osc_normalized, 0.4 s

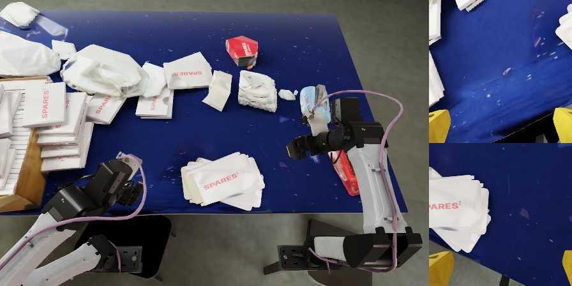R 300 -297 264, 37 27 -89, 38 -92 -12, 89. L 202 256 243, 65 -2 -76, -40 -86 -32, 84. Camera -93 4 977, 49 -2 -87, -1 -100 2

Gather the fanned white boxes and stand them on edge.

[0.076, 0.224, -0.145, 0.076, 0.005, 0.241, -0.77, -0.137, -0.262, -0.151, 0.177, -0.176, -0.181, -0.64]
